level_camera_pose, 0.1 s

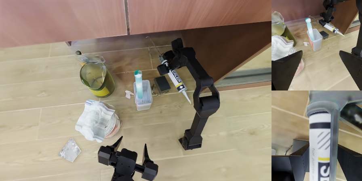R 210 735 424, -10 97 22, 91 0 41, 44. L -15 491 -20, 24 58 78, 96 0 -29, 85. Camera 828, -1 94 35, 100 1 0
R553684356490597522591500541044 L496623245524558578596500471085

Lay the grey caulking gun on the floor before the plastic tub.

R553683356489597523591500542000 L496623245524558578596500471086
